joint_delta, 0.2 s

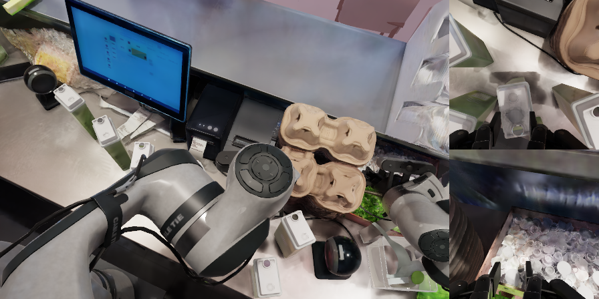R joints 111 -60 -117 -131 -146 153 88, 597 -225 73, 69 19 -70, 27 -96 0, 35. L joints 2 -37 -48 -156 -28 128 -47, 284 58 226, 9 4 -99, 41 -91 0, 40. Camera 105 27 906, 41 18 -89, 41 -91 0

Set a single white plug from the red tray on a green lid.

R514485491514494496501499 L501501501501500501501500
